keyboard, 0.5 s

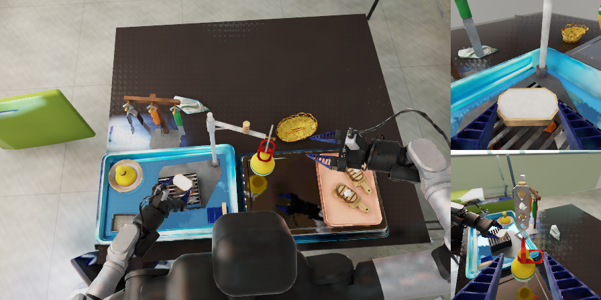R 247 940 401, -93 24 27, 28 -1 96, 54. L -181 1249 381, 52 28 80, 84 0 -54, 78. Camera 1356, -1 92 38, 100 1 0

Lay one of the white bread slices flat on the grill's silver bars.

L> f2 x4
